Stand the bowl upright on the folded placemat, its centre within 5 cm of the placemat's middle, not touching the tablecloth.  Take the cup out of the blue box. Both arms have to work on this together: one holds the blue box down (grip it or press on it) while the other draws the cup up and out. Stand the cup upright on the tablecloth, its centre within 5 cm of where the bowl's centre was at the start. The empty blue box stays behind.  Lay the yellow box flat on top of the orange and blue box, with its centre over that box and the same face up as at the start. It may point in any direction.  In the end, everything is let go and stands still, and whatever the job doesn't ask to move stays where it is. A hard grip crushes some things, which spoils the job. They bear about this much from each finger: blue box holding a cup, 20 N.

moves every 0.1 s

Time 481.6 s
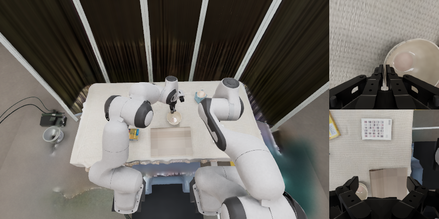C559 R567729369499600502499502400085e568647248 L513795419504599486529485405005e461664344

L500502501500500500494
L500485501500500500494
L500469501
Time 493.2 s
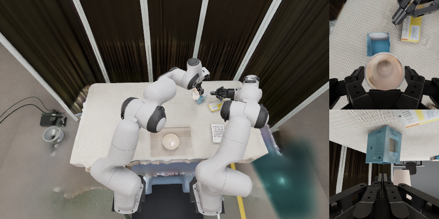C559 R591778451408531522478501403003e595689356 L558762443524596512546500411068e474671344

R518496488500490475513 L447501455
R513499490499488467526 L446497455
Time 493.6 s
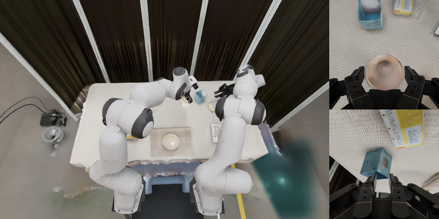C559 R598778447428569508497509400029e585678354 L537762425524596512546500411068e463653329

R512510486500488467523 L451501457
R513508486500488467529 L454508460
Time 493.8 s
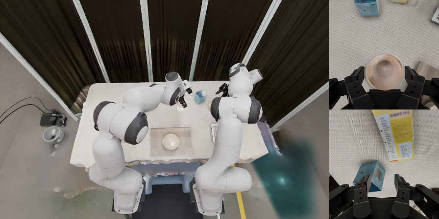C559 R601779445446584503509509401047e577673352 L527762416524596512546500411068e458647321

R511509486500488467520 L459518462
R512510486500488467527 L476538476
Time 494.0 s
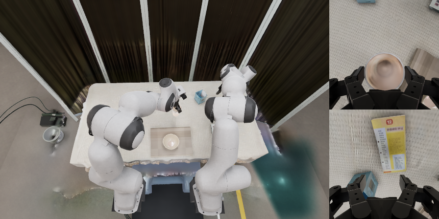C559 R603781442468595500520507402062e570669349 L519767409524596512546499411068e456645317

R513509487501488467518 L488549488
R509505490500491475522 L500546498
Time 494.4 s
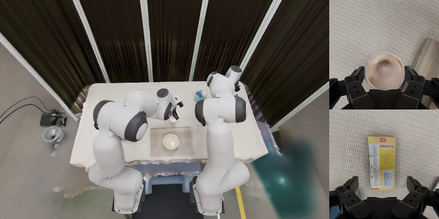C559 R607783439499600499533500406085e559665346 L517784407524596512547499411068e458650326

R504500499 L502512500
L502506500
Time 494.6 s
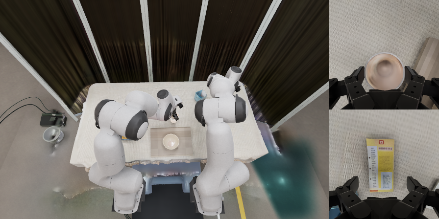C559 R608783438500600499533499405085e559665346 L517786407524596512547499411068e459650327

R499499502 L502503500
L502501500501500500517
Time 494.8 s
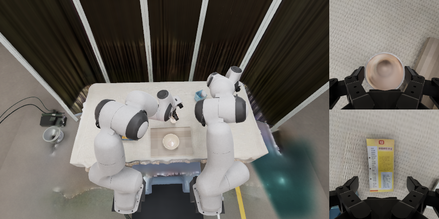C559 R608783439500600500533500405085e559665345 L517786407524596512547500411068e459651328

L502501500501500500517
L502502500500501500517
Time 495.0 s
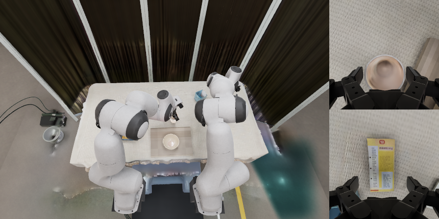C559 R607783439500600500533500406085e559665345 L518787407524596513546500411078e459651328

L501501500500501500510
hold
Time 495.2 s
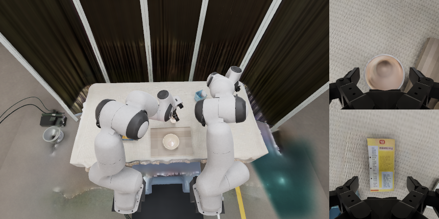C559 R607783439500600500533500405085e559665346 L518787407524596513546500411085e459651328

hold
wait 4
R500516501 L499485499
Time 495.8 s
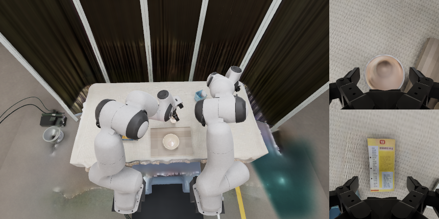C559 R607784439500600500533500405085e559666346 L518786407525596513546500411084e459650327

R501532502500499500500 L498471499
R502548503 L478459493499499501500
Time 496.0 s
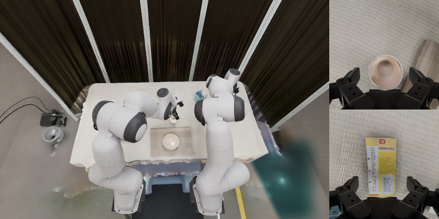C559 R607792439500600499533499406085e559669349 L517779407524596513546501411084e457647322

R501550504 L459460487498498502500
R500536503 L440472483498498503500
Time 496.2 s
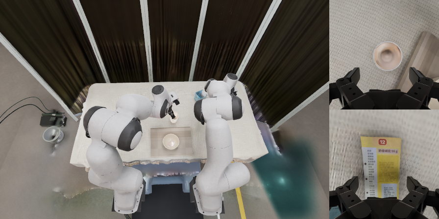C559 R607802439500600499533499406085e560674353 L506772404522597512548500412084e454643313

R500524502 L438480482497498503500
R500508501 L438485481497498503500
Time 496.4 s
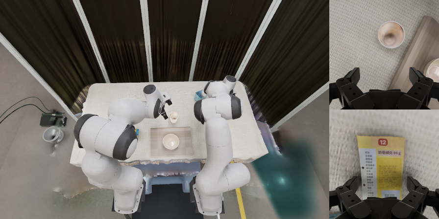C559 R607806439500600499533499406085e560677355 L493768400519597511549500413084e450640303

R500502501 L438484482498498503500
R501499501500499500460 L438482482498498503500
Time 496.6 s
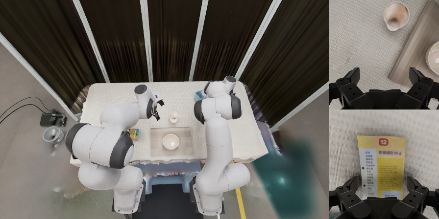C559 R607806440500600499533500406083e561677355 L480765396517598510551500414084e448638295

R501500500500499500460 L438482481498498503500
R500500500500499500460 L437482483498498503500
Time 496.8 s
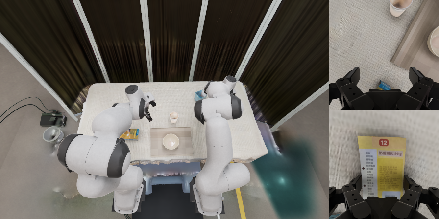C559 R607806440500600499534500406068e561677355 L467761392515599509552500415084e446638287

R500500500500499499460 L437482482498498503500
R500500500500500499460 L437483482498499503500
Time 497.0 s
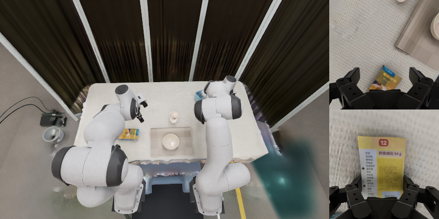C559 R607806440500600499534500406065e561677355 L454758387512599508554500416084e445638279

R500500500500500499460 L438483483498499503500
R500491500500500500460 L438483483498498503500
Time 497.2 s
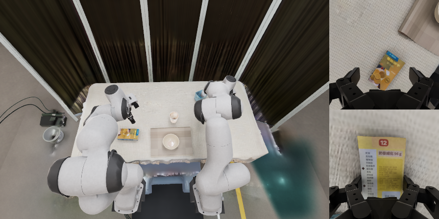C559 R607806440500600499534499406065e561677355 L441754383510599507555500416084e445639274

R500482500 L438482482497498503500
R500467499 L438482482498498503500
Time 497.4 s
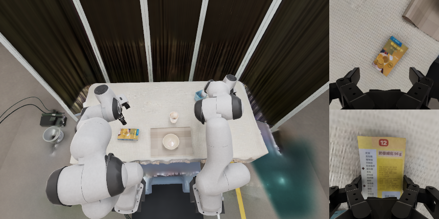C559 R607802440500600500534500406065e561674353 L428751379507600505556500417084e446640269

R500459498 L438482483498499502500
R500467498 L438483484498499503500
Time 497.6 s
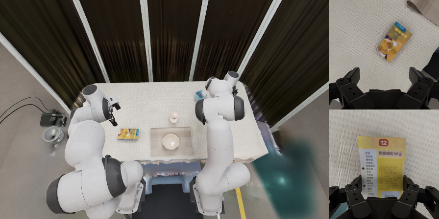C559 R607794440500600500534500406065e561670350 L415747375505600504557500418084e447640267

R500479498 L438483483497498503500
R500493498 L440482484498498503500
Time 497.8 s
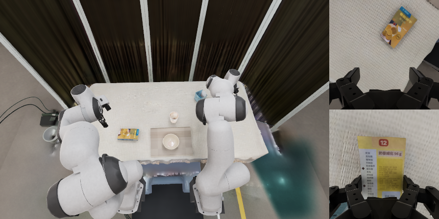C559 R608791440500600500534500406065e561668349 L402744371502600502559501419084e447640267

R500497499 L441483484498499502500
R499498499 L455488489498499501500
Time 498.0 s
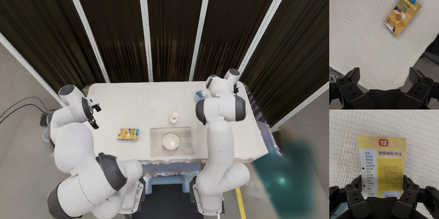C559 R607791440500600500534500406065e561668349 L390740367501600501560501420084e447640267

R500498498 L469492493498499501500
R500498499 L489497499
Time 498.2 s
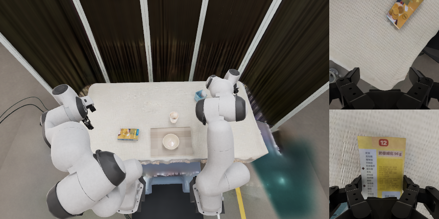C559 R607791440500600500534500406065e561668349 L385739366500600500560500420084e446640269

R500498499 L497498500
hold
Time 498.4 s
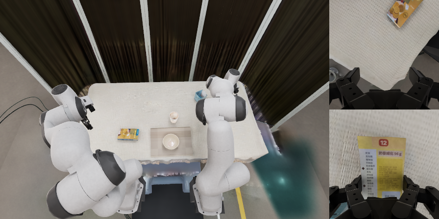C559 R607790440500600500534500406065e561668349 L384739366499600500561500420084e446640269

hold
hold
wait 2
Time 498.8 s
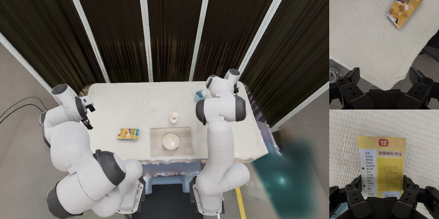C559 R607790440500600499534500406065e561668349 L385739366499600500560500420084e446640269

hold
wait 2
R486496496500501500490
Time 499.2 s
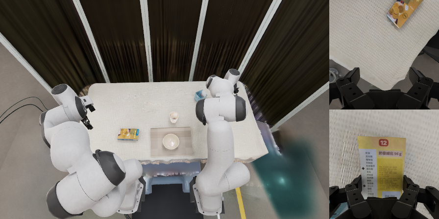C559 R607790439500600499534499406065e560667348 L385739366500600500560500420084e446640269

R472492491500502500490
R451486484501503499490
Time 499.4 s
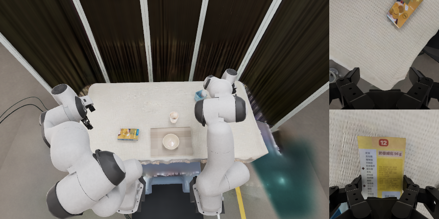C559 R599788437500600499532499405065e558664345 L385739366500600500560500420084e446640269

R442485480501504499490
R437484477500504499490
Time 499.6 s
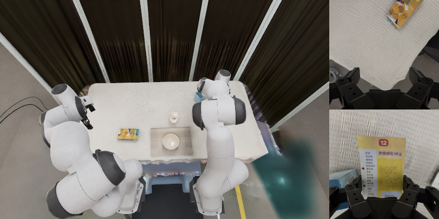C559 R586785432500600500530500405065e554659338 L385739366500600500560500420084e446640269

R438483479500504500490
R440484480500505500490
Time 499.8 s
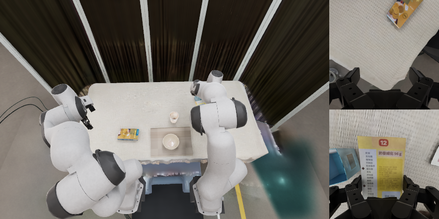C559 R573781427499600499527499404065e552654331 L385739366500600500560500420084e446640269

R440486479500505499490
R439488479501504499490
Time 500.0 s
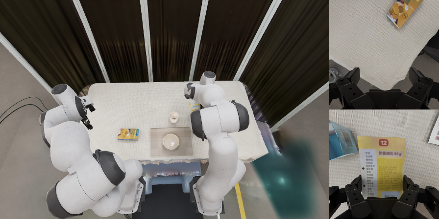C559 R560778422500600499523499403065e550650325 L385739366500600500560500420084e446640269

R438489480501504499490
R439491479500505500490
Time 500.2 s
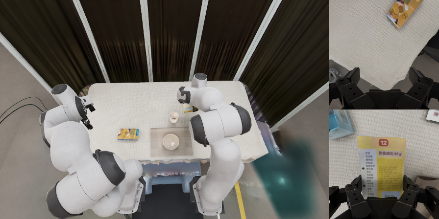C559 R547776417500600500520500402065e550648320 L385739366500600500560500420084e446640269

R439493480500505499490
R436496480500504500490
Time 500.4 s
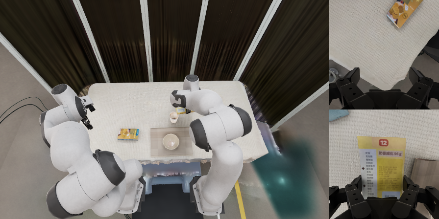C559 R534775412500600499517499401065e549646316 L385739366500600500560500420084e446640269

R436498480501504500490
R438500481501505500490
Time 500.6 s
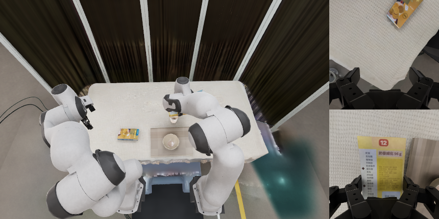C559 R521775407500600499514499401065e547646314 L385739366500600500560500420084e446640269

R437500480501505499490
R436501480500504500490
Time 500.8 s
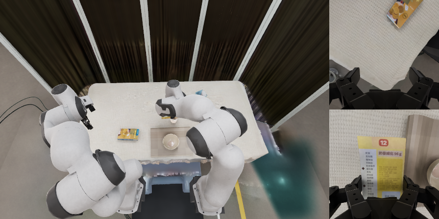C559 R507775402500600500511500401065e544646312 L385739366500600500560500420084e446640269

R436502482500504500490
R437505483500505500490
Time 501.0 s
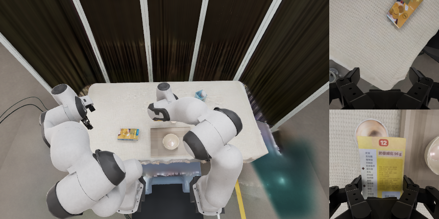C559 R494775397500600500508500400065e541647311 L385739366500600500560500420084e446640269

R436505482500505500490
R434506481500505500490
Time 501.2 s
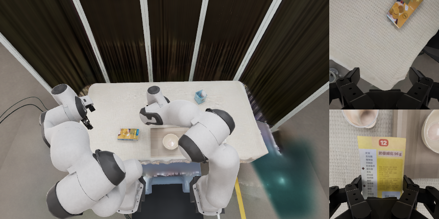C559 R481776392500600500504500400065e536649310 L385739366500600500560500420084e446640269

R436507482500505500490
R436510483500505500490
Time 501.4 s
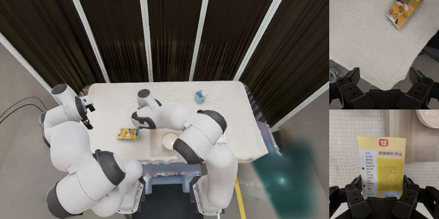C559 R468778387500600500501500400065e530651310 L385739366500600500560500420084e446640269

R435511481500505500490
R435511482500505500490
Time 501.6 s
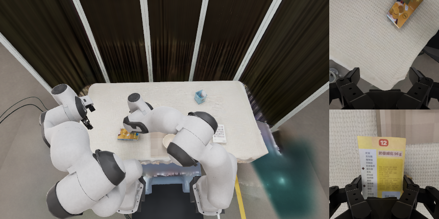C559 R455780382500600500497500400065e524655309 L385739366500600500560500420084e446640269

R435510482499505500490
R444519485499504500490
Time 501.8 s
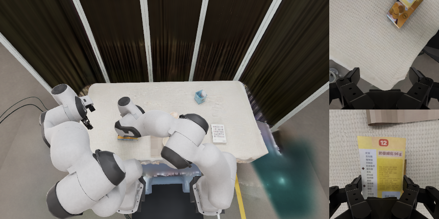C559 R442783377500600500494500400065e517660309 L385739366500600500560500420084e446640269

R453527488
R474536495
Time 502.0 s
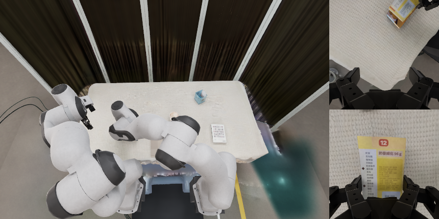C559 R435787375501600500493500400065e513664309 L385739366500600500560500420084e446640269

R487537499
R498526502
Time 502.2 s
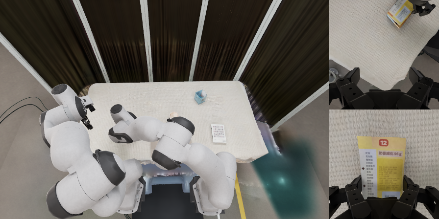C559 R433796374501600500493500400065e509669311 L385739366500600500560500420084e446640269

R497516502
R496505500
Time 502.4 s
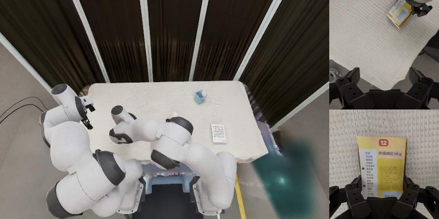C559 R432799374501600500493500400065e508671311 L385739366500600500560500420084e446640269

R498503500
R499502501500501501520
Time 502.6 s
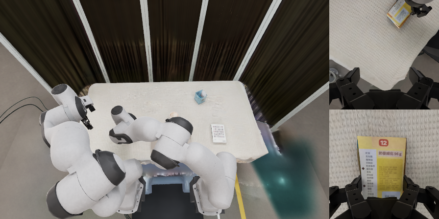C559 R432799374501600500492500400065e507671312 L385739366500600500560500420084e446640269

R499502501500501501520
R499502500500500500520
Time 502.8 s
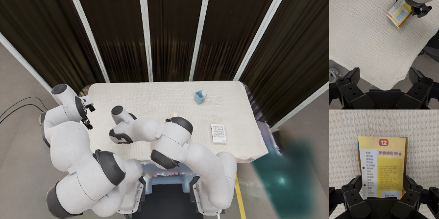C559 R432799375500600500492500400077e507671312 L385739366500600500560500420084e446640269

R499502500500500500512
hold
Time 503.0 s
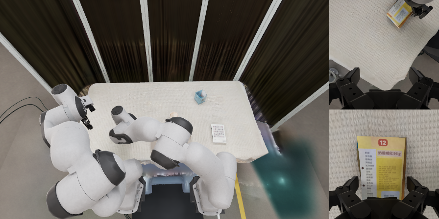C559 R432799374501600500492500400085e507671312 L385739366500600500560500420084e446640269

hold
hold
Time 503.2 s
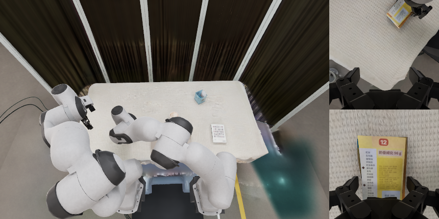C559 R432799375500600500492500400085e507671312 L385739366500600500560500420084e446640269

hold
R500488500
R500475500
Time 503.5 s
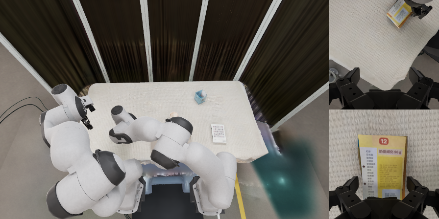C559 R431797375500600500492500400085e508670311 L385739366500600500560500420084e446640269

R506455499
R513446498
